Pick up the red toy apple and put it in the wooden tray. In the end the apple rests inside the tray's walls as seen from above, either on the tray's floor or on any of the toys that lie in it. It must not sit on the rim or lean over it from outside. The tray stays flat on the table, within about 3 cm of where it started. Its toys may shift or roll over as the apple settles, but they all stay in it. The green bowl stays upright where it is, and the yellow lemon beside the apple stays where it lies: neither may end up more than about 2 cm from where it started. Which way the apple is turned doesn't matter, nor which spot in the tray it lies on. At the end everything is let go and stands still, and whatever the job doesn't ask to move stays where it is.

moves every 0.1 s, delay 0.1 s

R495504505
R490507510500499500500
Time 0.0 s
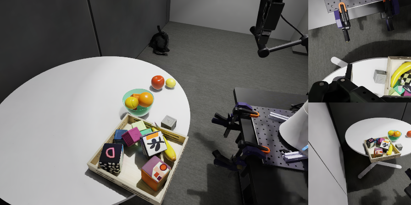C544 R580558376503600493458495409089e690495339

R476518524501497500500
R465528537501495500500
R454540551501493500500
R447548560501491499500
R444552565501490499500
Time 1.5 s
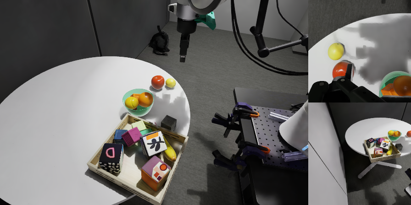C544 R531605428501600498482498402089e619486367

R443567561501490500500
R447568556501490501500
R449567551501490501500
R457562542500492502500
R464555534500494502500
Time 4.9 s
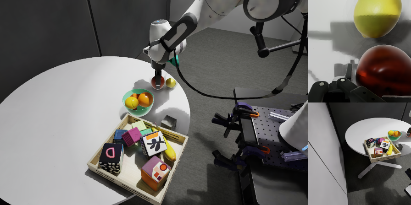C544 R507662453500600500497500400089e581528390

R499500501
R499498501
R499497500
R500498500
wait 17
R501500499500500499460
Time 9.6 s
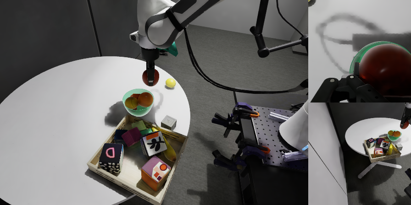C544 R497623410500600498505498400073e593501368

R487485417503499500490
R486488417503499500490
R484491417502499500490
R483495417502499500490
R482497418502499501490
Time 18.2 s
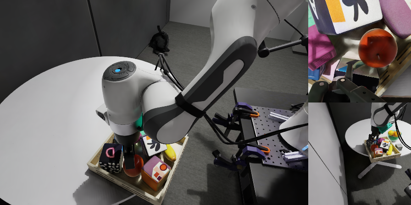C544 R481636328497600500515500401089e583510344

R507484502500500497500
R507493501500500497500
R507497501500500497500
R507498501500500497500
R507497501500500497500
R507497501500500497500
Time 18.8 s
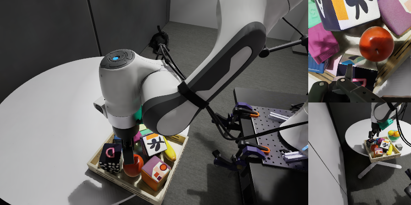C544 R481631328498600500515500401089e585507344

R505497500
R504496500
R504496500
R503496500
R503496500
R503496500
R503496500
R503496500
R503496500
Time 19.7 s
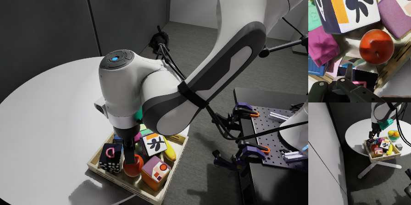C544 R482632329499600500514500401089e585507344

R501497499
R501498499
hold
hold
hold
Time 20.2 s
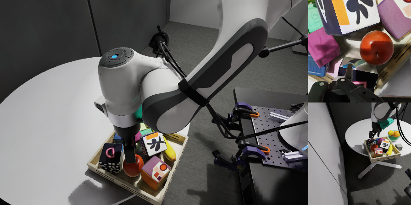C544 R482631329500600500514500401089e586506344

hold
hold
hold
hold
hold
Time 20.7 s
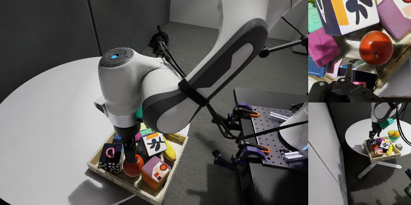C544 R482631329500600500514500401089e586506345

hold
hold
hold
hold
hold
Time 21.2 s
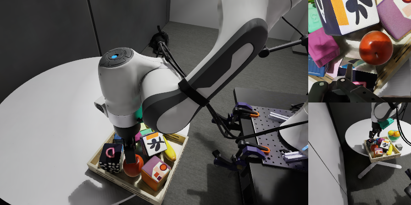C544 R482631329500600500514500401089e586506345

done
